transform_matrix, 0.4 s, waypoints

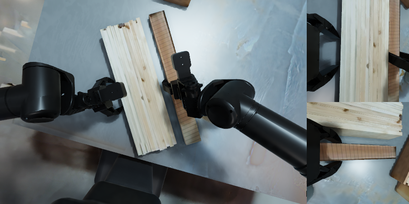R 442 -67 17, 29 19 -94, 53 -84 0, 68. L 316 140 -2, 19 -29 -94, -84 -54 0, 94. Camera 349 9 688, -3 -2 -100, 27 -96 2
right matrix: 0.794 0.535 0.289 0.442 0.502 -0.845 0.186 -0.067 0.343 -0.003 -0.939 0.017; gripper: 0.068
left matrix: 0.507 -0.841 0.187 0.316 -0.791 -0.540 -0.288 0.140 0.343 -0.002 -0.939 -0.002; gripper: 0.094

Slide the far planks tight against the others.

right matrix: 0.793 0.535 0.291 0.442 0.501 -0.845 0.187 -0.067 0.345 -0.002 -0.938 0.036; gripper: 0.074
left matrix: 0.507 -0.841 0.188 0.316 -0.790 -0.541 -0.288 0.140 0.344 -0.002 -0.939 -0.001
